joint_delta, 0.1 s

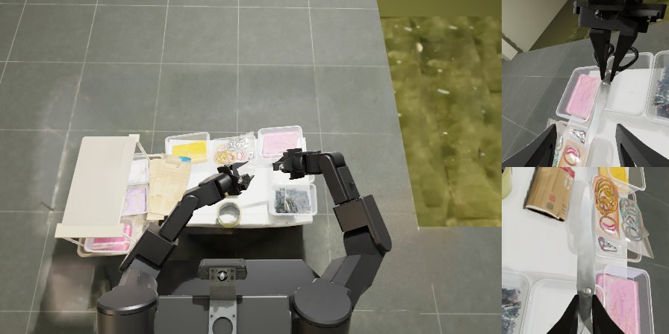R joints -42 32 34 -76 6 71 6, 505 -158 157, 26 63 -73, 90 10 42, 11. L joints 24 -11 -34 97 0 -32 -31, 463 -51 212, 59 -72 -37, -78 -38 -50, 49. Camera 19 -44 1311, 38 -1 -92, 0 -100 1

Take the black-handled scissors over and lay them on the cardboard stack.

R396519639528672472243489 L497499498495495502501500
